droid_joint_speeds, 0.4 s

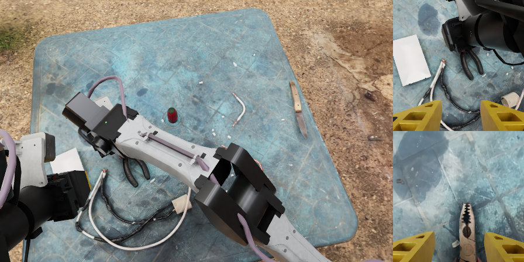R joints 45 145 128 -47 11 23, 438 148 46, 43 17 -89, 35 -94 -2, 41. L joints -7 61 59 -51 9 -8, 279 194 221, 58 -22 -79, -9 -97 21, 32. Camera 99 3 698, 44 -9 -90, -20 -98 0

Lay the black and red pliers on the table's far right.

[0.00, -0.01, -0.02, 0.01, -0.01, -0.01, 0.55, 0.00, 0.00, 0.00, 0.00, 0.00, 0.00, 0.65]
